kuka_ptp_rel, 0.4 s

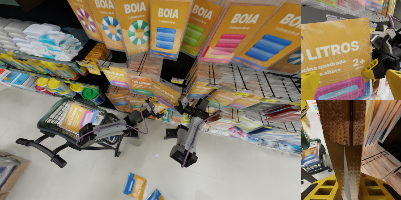R joints -30 45 44 -66 -64 -67, 193 -169 1077, 59 69 -40, 77 -64 3, 16. L joints -65 48 18 40 -10 -4, 160 -48 1137, 56 -81 17, -83 -55 11, 94. Camera -90 7 1731, 43 2 -90, 3 -100 -1

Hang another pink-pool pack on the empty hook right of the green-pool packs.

R: PTP_REL {A1 -14.60, A2 3.15, A3 -7.03, A4 -9.42, A5 0.37, A6 -19.40}
R: GRIP(0.0)
L: PTP_REL {A1 0.09, A2 0.43, A3 -0.16, A4 0.43, A5 0.25, A6 -0.33}
L: GRIP(94.1)
